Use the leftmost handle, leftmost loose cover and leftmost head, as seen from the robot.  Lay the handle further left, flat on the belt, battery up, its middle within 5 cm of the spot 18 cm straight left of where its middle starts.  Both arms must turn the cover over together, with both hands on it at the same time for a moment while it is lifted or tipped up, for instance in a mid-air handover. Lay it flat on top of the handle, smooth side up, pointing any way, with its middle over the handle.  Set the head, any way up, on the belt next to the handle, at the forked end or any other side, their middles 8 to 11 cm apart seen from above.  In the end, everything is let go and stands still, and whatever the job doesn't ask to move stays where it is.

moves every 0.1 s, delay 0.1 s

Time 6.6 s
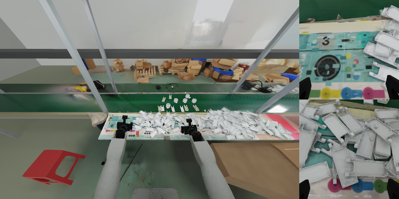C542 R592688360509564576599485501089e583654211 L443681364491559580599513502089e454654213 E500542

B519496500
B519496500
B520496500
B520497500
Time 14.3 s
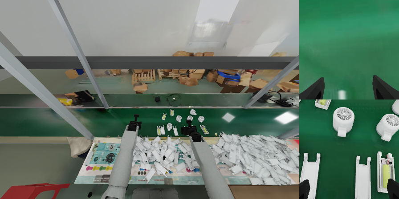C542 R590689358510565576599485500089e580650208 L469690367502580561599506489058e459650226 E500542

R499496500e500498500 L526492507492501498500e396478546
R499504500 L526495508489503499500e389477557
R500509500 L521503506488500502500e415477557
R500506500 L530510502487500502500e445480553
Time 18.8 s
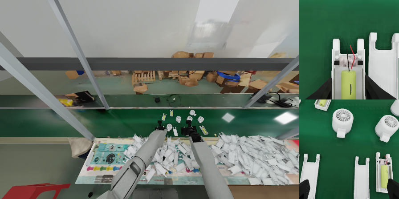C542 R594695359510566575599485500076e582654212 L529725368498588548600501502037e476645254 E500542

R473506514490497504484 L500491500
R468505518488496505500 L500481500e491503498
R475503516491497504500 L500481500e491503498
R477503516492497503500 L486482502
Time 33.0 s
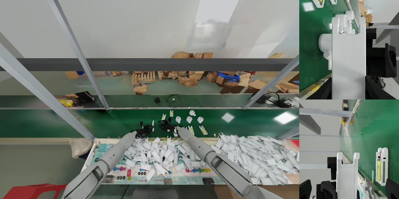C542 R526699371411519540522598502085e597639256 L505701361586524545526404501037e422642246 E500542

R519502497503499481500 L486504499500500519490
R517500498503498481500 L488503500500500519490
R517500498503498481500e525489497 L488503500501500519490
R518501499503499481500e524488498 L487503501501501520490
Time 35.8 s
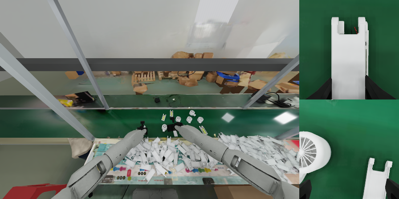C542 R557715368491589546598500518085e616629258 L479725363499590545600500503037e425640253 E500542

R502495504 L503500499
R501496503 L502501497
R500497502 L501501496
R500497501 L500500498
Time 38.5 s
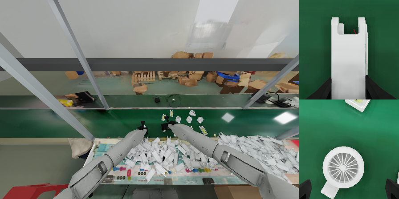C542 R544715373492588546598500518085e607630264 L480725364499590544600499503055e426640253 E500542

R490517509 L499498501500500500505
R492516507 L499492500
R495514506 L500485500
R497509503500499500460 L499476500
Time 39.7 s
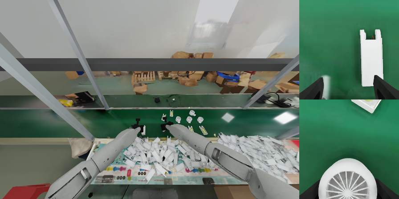C542 R538720375490588546598500520059e600631268 L466706362499586551600500501059e409636246 E500542

R477476497 L477492493502500500500
R472482494 L480493495502500500500
R467490492 L481491497503501500500
R459496492 L480490497
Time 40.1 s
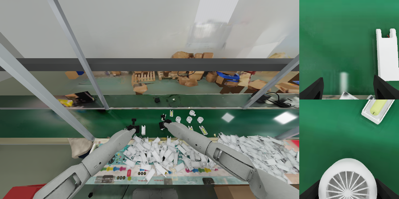C542 R533712375492588547598499519059e599631268 L459704359501585553600499500059e402633241 E500542

R455500491 L477490497503500501500
R469501493 L484493498
R471502493 L494497499
R470504493
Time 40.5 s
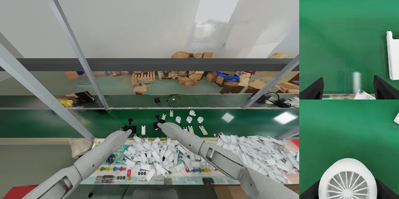C542 R517711373489588547598501521059e591633269 L452701359499583555600501500059e397631239 E500542

R469505492 L502498500
R474503493 L501498500
R478508493
R487513497
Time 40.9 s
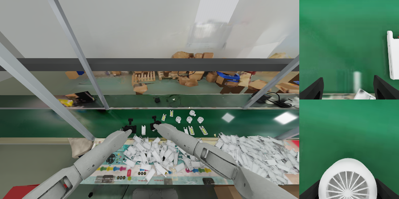C542 R509713371490588547598501520059e585635269 L453701359499583555600501500059e397631239 E500542

R494515498
R495512498
R495509499
R493507498
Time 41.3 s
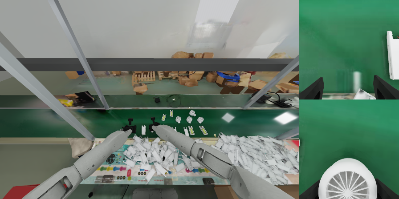C542 R508719371491588547598500519059e581635269 L453701359500583556600501500059e397631239 E500542

R493506498
R494505499
R495505499
R495505498
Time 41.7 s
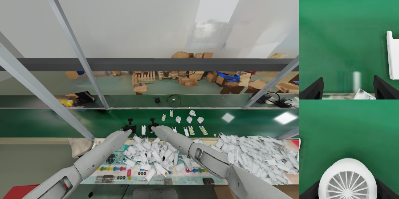C542 R506722371491588547598500519059e578636270 L453701359500583556600501500059e397631239 E500542

R496502499
R497500499
R498499499
hold
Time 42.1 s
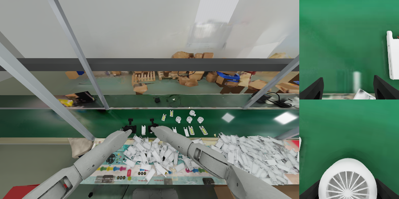C542 R505722371491588547598500519059e577636270 L453701359500583556600501500059e397631239 E500542

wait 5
R500499500500500500522
R500499500500500500522
R500499500500500500520
hold
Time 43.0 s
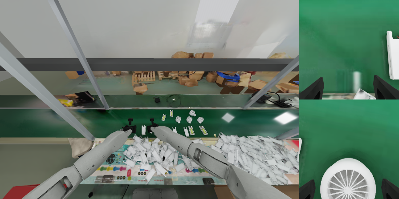C542 R505722371491588547598500519079e577636269 L453701359500583556600501500060e397631239 E500542

hold
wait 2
R500488498
R500477496501500500500
R501462490503500501500
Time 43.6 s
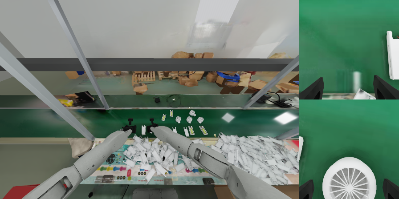C542 R503718369490587548598500520079e580636268 L453701359500583556600501500060e397631239 E500542

R508454487504500501500
R521459480504500500500
R526464473504500500500e540507470
R520482480e524506476
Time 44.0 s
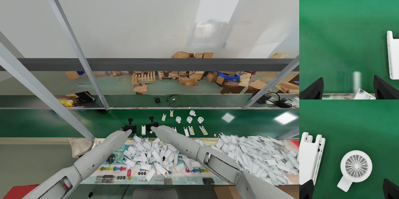C542 R504701364488584553598501521079e589637264 L453701359500583556600501500060e397631239 E500542

R511501488
R505506495
hold
R499497501
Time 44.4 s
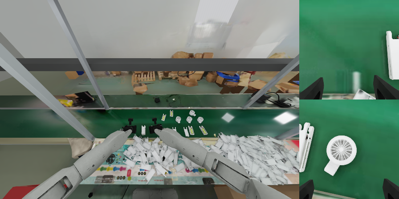C542 R510702359490584553598499520079e595639258 L453701359500583556600501500060e397631239 E500542

R500497502
R500497502
R500498501
R500498501
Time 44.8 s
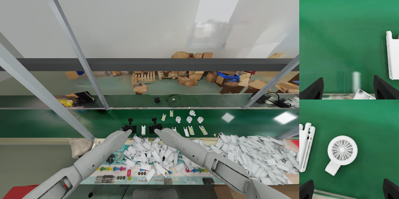C542 R510701359490584553598499520079e595639258 L453701359500583556600501500060e397631239 E500542

hold
hold
hold
hold
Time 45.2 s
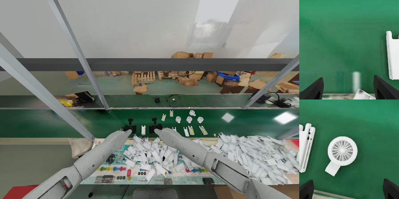C542 R510701360490584553598499520079e595639259 L453701359500583556600501500060e397631239 E500542

hold
hold
hold
hold
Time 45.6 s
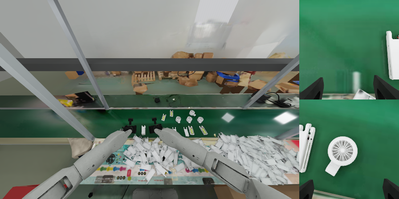C542 R510701360490584553598499520079e595639259 L453701359500583556600501500060e397631239 E500542

done
